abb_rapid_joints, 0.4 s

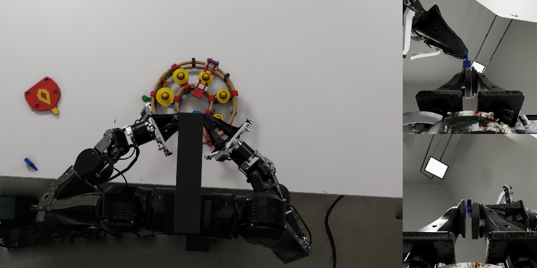R joints -16 23 -19 119 -22 17 18, 249 -13 261, 63 76 17, -58 61 -54, 7. L joints -2 -48 29 120 -65 -23 12, 245 42 276, 46 -89 -2, 81 43 -40, 0. Camera 10 -17 1560, 15 1 -99, 7 -100 0
T_ROB_R: MoveAbsJ [-16.2,22.6,-19.3,119.0,-21.5,17.2,17.5], vmax, fine, tool0;
T_ROB_R: g_MoveTo 7.3;
T_ROB_L: MoveAbsJ [-2.5,-47.7,28.9,119.7,-65.0,-22.6,11.6], vmax, fine, tool0;
T_ROB_L: g_MoveTo 0.0;

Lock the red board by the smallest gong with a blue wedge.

T_ROB_R: g_MoveTo 0.0;
T_ROB_L: MoveAbsJ [-2.8,-47.3,29.1,119.8,-65.0,-22.8,11.7], vmax, fine, tool0;
